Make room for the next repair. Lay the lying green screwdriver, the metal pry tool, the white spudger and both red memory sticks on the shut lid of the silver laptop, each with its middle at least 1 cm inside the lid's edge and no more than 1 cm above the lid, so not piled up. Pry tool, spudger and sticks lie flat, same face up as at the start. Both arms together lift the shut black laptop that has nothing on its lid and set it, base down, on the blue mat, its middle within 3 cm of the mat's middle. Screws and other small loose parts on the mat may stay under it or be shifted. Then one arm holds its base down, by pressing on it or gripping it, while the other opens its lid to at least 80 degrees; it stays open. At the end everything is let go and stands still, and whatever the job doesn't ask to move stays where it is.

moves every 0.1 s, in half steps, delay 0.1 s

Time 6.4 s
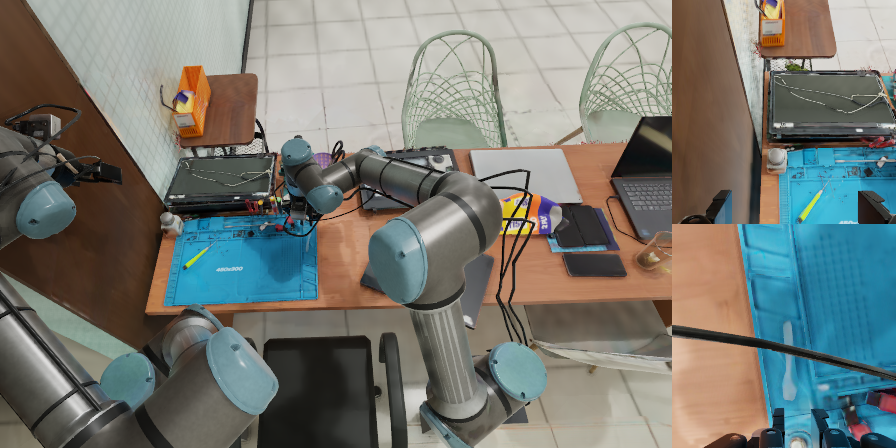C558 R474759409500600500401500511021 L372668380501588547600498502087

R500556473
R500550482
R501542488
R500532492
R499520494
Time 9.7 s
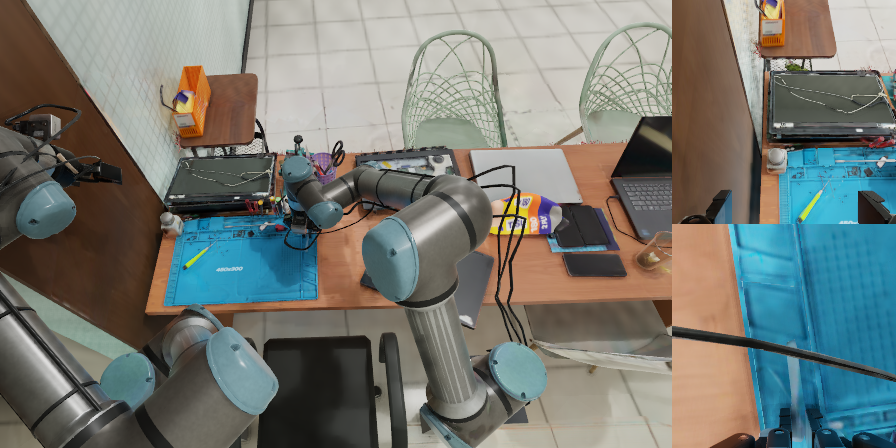C558 R474769405500600499401500511014 L372668380501588547600498502087

R501444504
R501454504
R501466504
R501478504
R499486504
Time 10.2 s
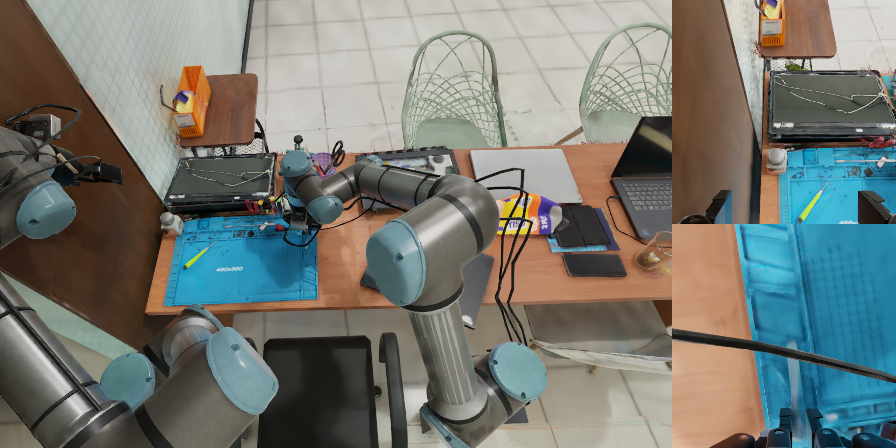C558 R474763405500600499401501511014 L372668380501588547600498502087

R499490504
R499492504
R500494502
hold
hold
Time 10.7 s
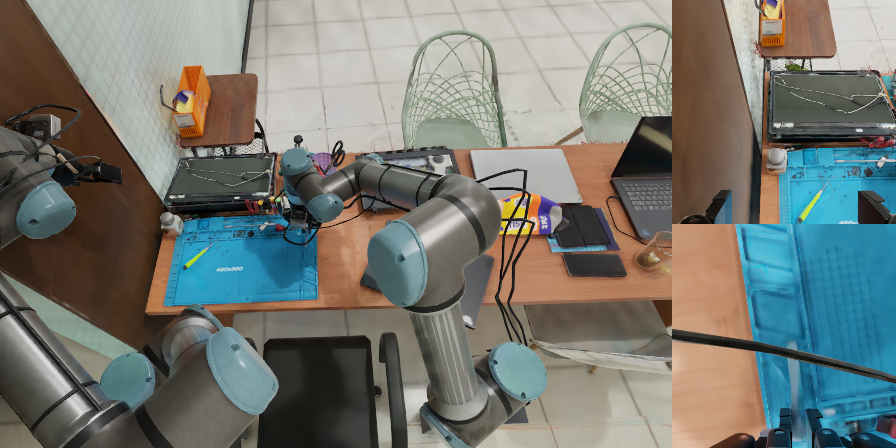C558 R474762405500600500401500511014 L372668380501588547600498502087

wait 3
R503484495
R506466491
R550454504
R596446519
R650456544500498500490
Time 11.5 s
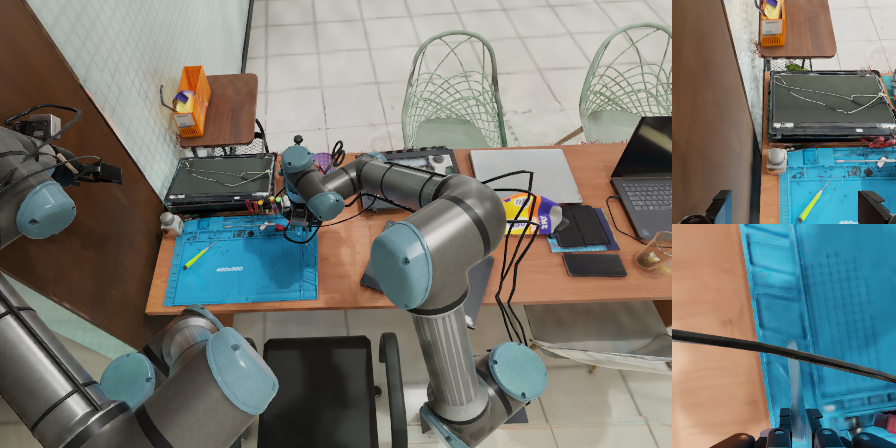C558 R476758405500600500401500511014 L372668380501588547600498502087

R690466564500496500490
R716478578
R730484587500494500490
R737488591
R741490592
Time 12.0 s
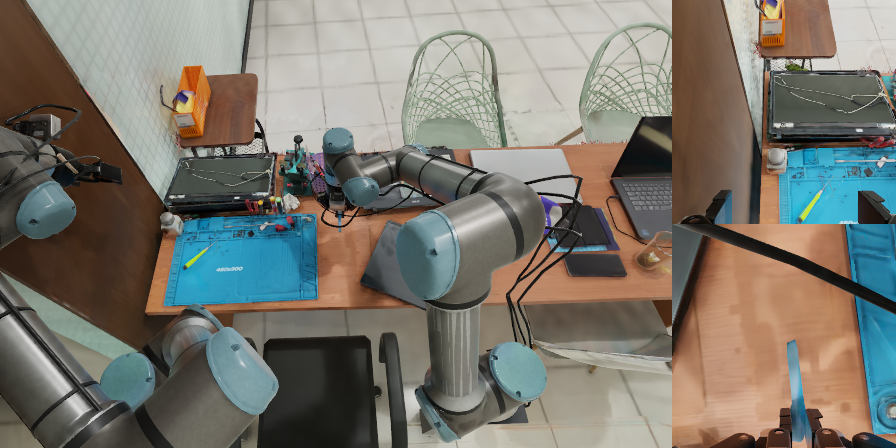C558 R500753413500600500400500510014 L372668380501588547600498502087

R743492593500496500490
R743492593500496500490
R743492593500494500490
R743492593
R743492593
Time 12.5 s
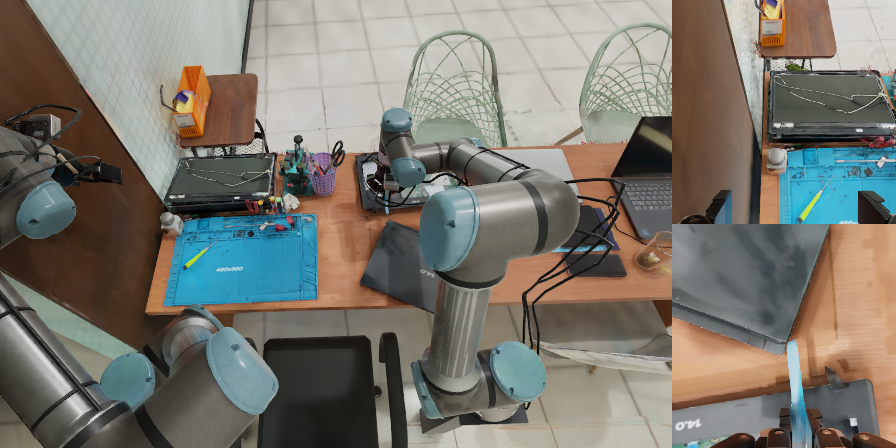C558 R539752429500600500400500507014 L372668380501588547600498502087

R745492595500494500490
R745496593
R745496593
R745496593498494500490
R745496593
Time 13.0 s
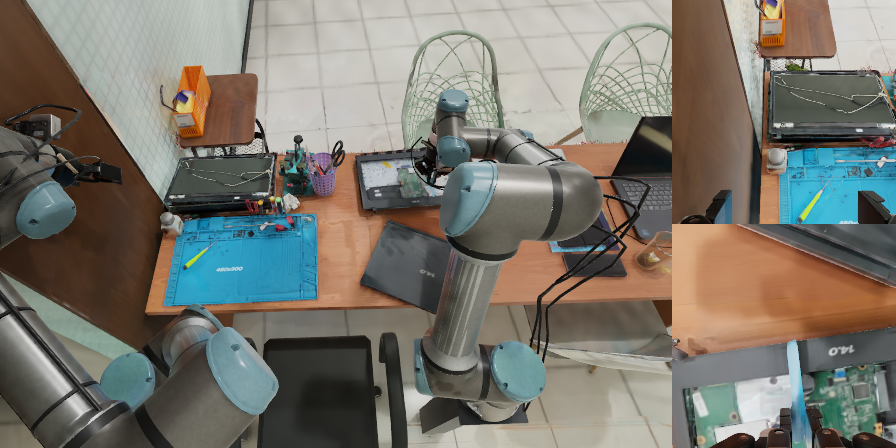C558 R576750444500600500400500505014 L372668380501588547600498502087

R747498587
R748500581500496500490
R752506564500496500490
R755512550500494500490
R741516532
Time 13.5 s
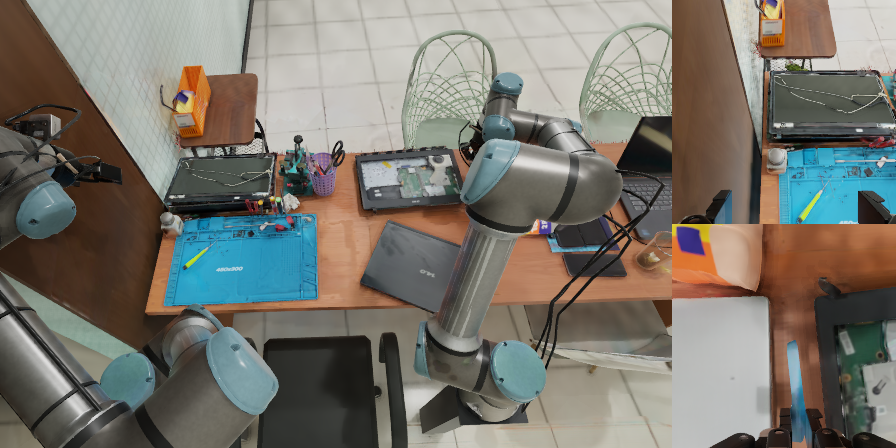C558 R613749457500600500400500503014 L372668380501588547600498502087

R727520521
R683538510
R643554505
R594568502
R555576501
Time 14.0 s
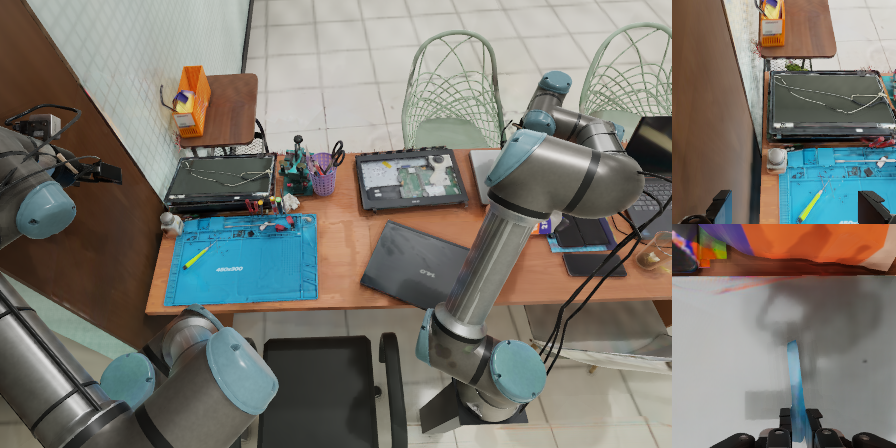C558 R643753460500600500400500501014 L372668380501588547600498502087

R531568501
R515560499
R504544499
R502530499
R500518498498498501514
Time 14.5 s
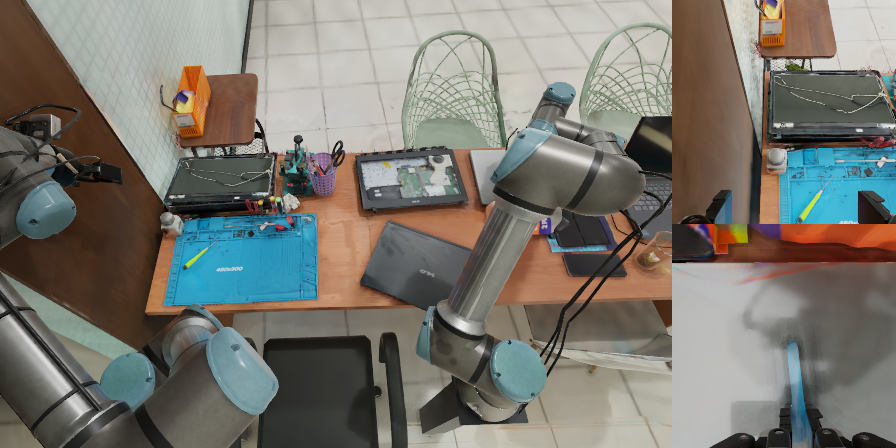C558 R649761461500600500400500501014 L372668380501588547600498502087

R500512498498498501512
R499508498498498501512
R498506500500500500512
R498504500500500500507
hold
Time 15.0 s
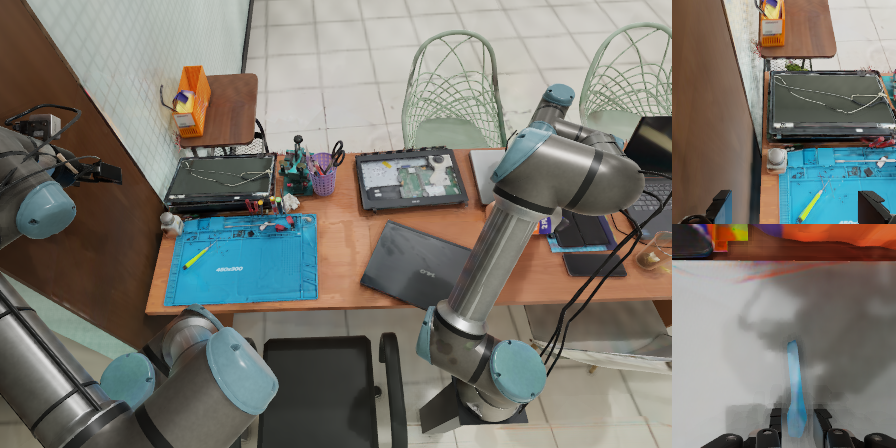C558 R649763461500600500400500500026 L372668380501588547600498502087

hold
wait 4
R500482500
R500464500
R481432495
R461400493504496501500
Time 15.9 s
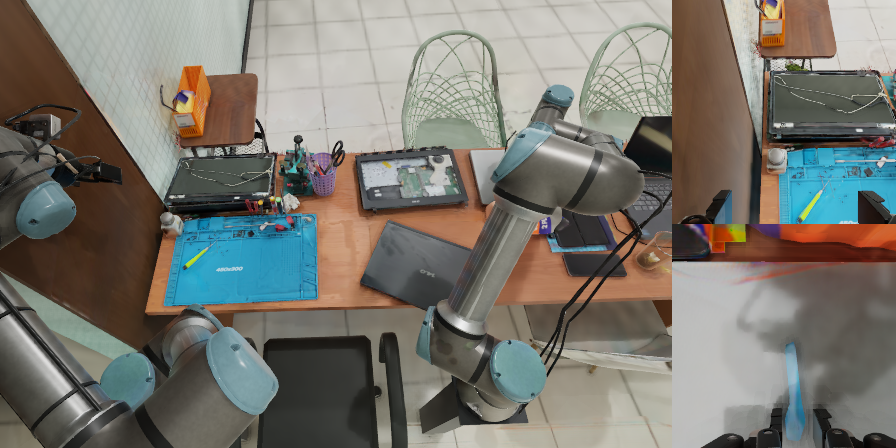C558 R649763460500600499400500500025 L372668380501588547600498502087

R403410477508492502500
R350430465512488503500
R304456452514486503507
R277472445516484504507
R263482440516484504507
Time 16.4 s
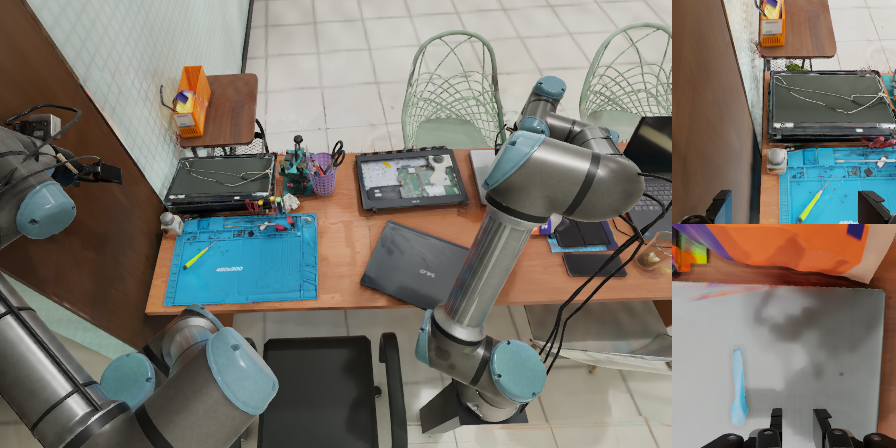C558 R633752457499600503400499496025 L372668380501588547600498502087

R258488437516484504507
R254490436516484504500
R252492435518482504500
R252492435518482504500
R252492435518482504500
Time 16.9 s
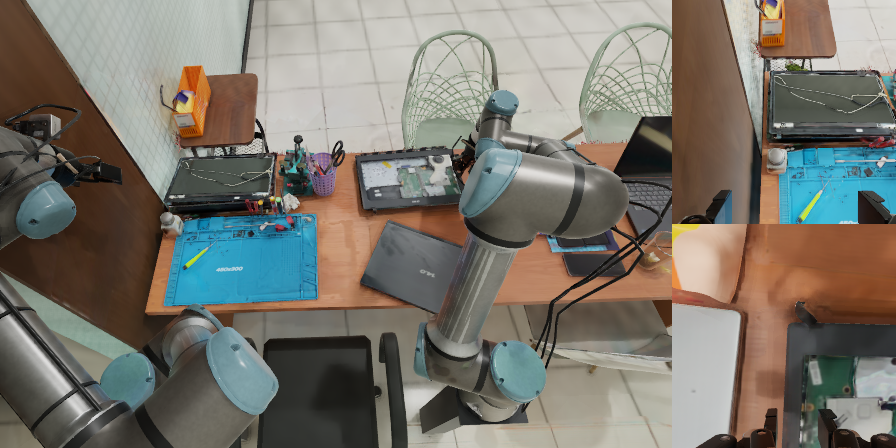C558 R600750449496599510401498488033 L372668380501588547600498502087

R252490435518482504500
R250490435518482504500
R250490437518482504500
R250492437518482504500
R252492437518482504500
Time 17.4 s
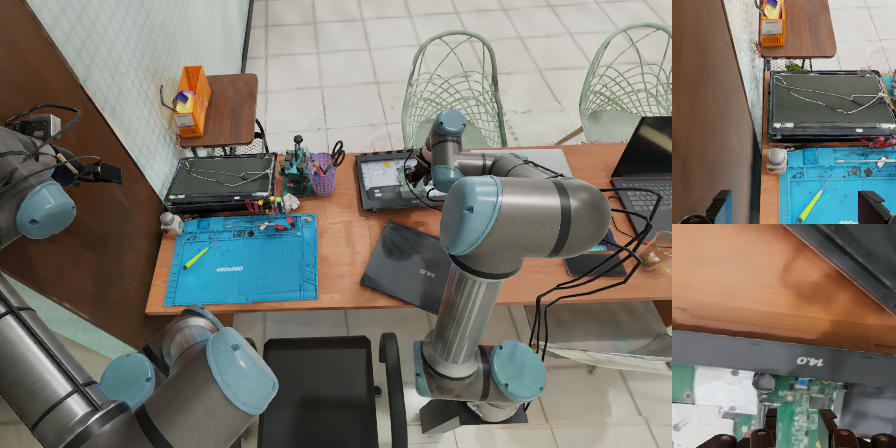C558 R559750438493598519403497478033 L372668380501588547600498502087

R252492435516484504500
R252492435516484504500
R252492435516484504500
R250494435516482504500
R250494437518482504500
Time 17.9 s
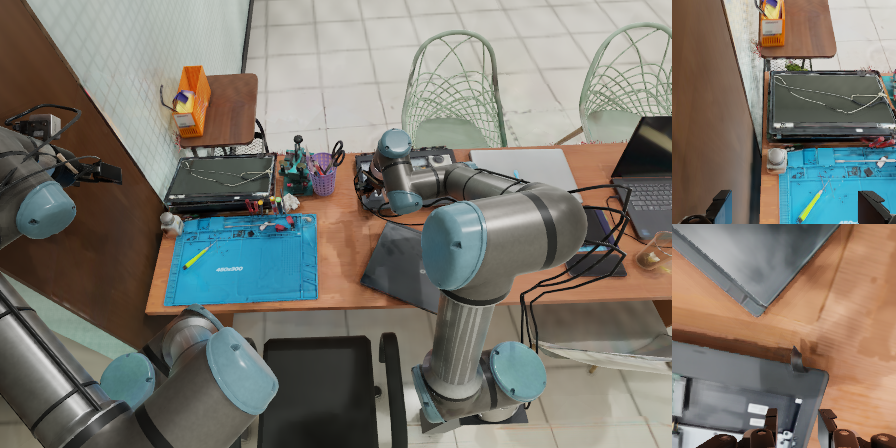C558 R521749429489596526405497469033 L372668380501588547600498502087

R250494437518482504500
R250494437518482504500
R258494439516484504500
R267494441516484504500
R299506454514486503500
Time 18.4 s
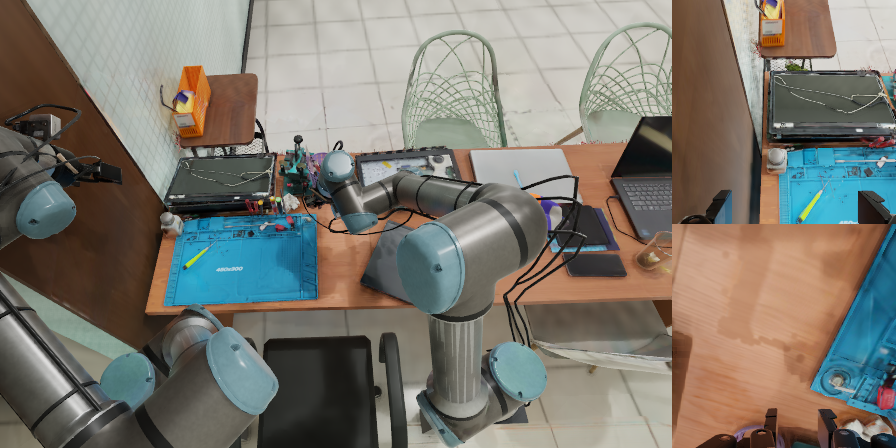C558 R484748420484593533408499460033 L372668380501588547600498502087

R327520467512488503500
R376530485508492502500
R418538499506496501500
R452530503
R476520507
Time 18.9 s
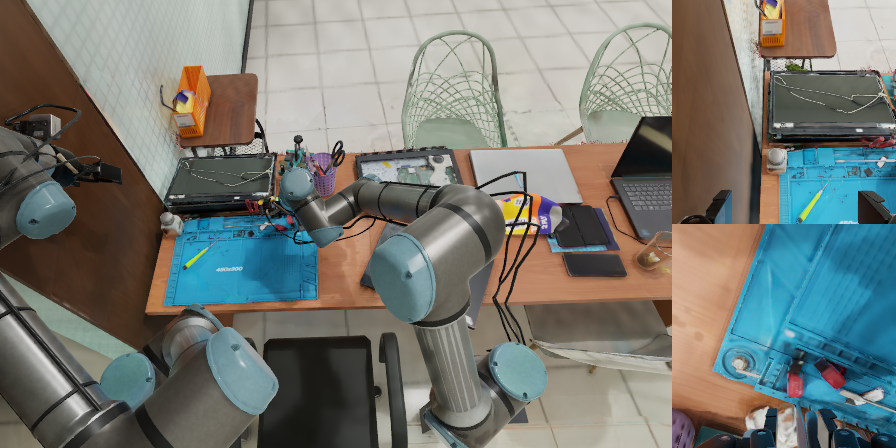C558 R461751415481591537411500455033 L372668380501588547600498502087

R488510505
R495504505
R497500503
hold
hold
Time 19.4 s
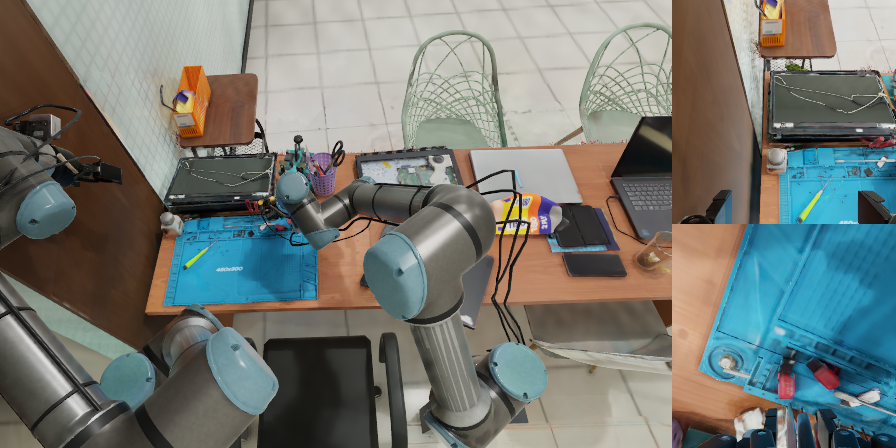C558 R458753416481591538411500455033 L372668380501588547600498502087

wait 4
R502516500500500500494
R504532501500500500494
R508554502500498500494
R510570502
R509568506
R504562507
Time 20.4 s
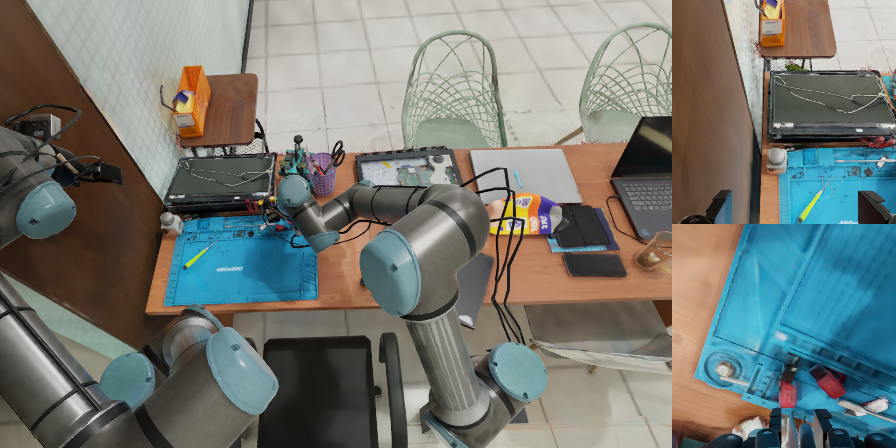C558 R459758416481591538411500455026 L372668380501588547600498502087

R502552509
R500544510
R498532508
R499520506
R499510504
